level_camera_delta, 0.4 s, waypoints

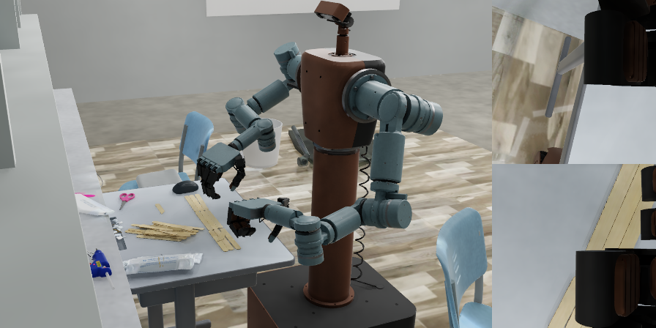R -75 749 1787, 21 96 16, 93 -25 28, 42, tips -73 -73 109, -80 -124 116, -57 -135 114, -14 -82 63, 5 -92 52. L 35 749 1467, 7 99 -7, -82 10 56, 78, tips -76 68 112, -90 156 115, -67 171 112, -12 82 61, 8 92 53. Camera 849, 0 34 94, 100 0 0

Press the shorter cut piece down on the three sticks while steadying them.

R502501500499500498504i500501500m500501500l500500500 L501499498500500500499t500499500i500500500m500500500r500500500l500500500
